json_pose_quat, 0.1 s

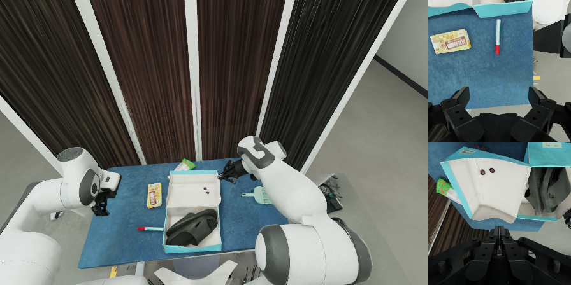R 476 -124 290, 5 72 -69, -100 -1 -9, 1. L 325 349 327, 1 0 -100, -100 1 -1, 85. Camera -72 -66 1127, 68 -2 -73, -2 -100 1
{"right": {"position": [0.476, -0.124, 0.290], "rotation": [0.302, -0.667, 0.634, 0.249], "gripper": 0.001}, "left": {"position": [0.325, 0.349, 0.327], "rotation": [0.002, -0.703, 0.711, -0.004], "gripper": 0.085}}

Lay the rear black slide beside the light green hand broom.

{"right": {"position": [0.468, -0.112, 0.285], "rotation": [0.281, -0.678, 0.635, 0.243], "gripper": 0.041}}
